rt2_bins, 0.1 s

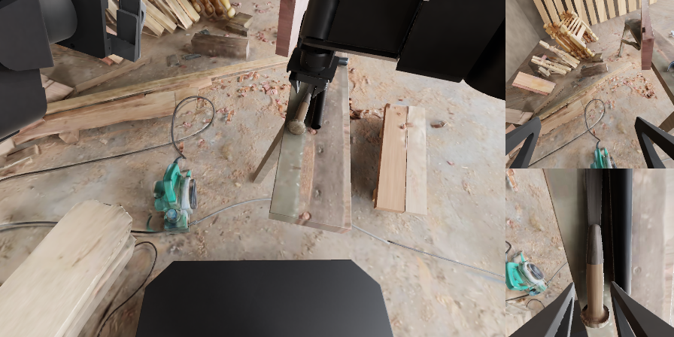R 670 -112 74, 14 -5 -99, -36 -93 -1, 39. L 534 213 340, 95 -4 -32, -14 -94 -30, 99. Base. Camera 216 27 472, 50 0 -87, -1 -100 0

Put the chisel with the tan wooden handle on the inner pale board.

0 128 129 126 128 128 130 155 128 128 128 128 128 128 2 128 128 128
